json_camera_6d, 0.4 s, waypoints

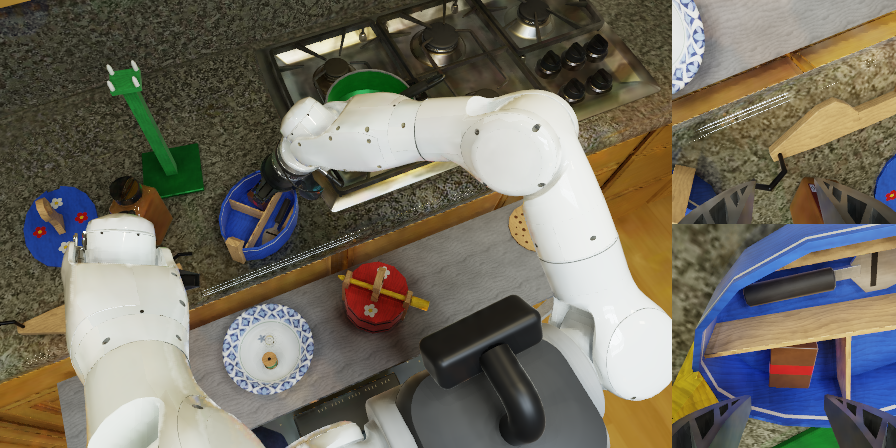R -140 -79 1046, -39 20 90, -54 74 -40, 39. L -298 105 864, -18 21 96, -98 0 -18, 34. Camera 977, 0 -46 -89
{"right": {"position": [-0.140, -0.079, 1.046], "rotation": [0.747, 0.642, 0.175, -0.541, 0.739, -0.400], "gripper": 0.039}, "left": {"position": [-0.298, 0.105, 0.864], "rotation": [0.034, 0.978, -0.208, -0.983, -0.005, -0.183], "gripper": 0.034}}

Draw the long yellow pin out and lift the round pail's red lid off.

{"right": {"position": [-0.011, -0.040, 1.002], "rotation": [0.783, 0.481, 0.393, -0.266, 0.831, -0.488], "gripper": 0.039}, "left": {"position": [-0.147, 0.093, 0.890], "rotation": [-0.117, 0.942, -0.315, -0.988, -0.142, -0.058], "gripper": 0.034}}
